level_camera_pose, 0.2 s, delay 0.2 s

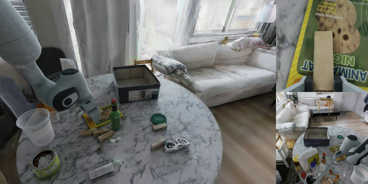R -237 544 567, 12 99 12, 70 0 -72, 25. Camera 568, 2 56 83, 100 -3 0
R441636392512599512570500428025

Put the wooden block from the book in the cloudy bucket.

R439615390502600502570500428020
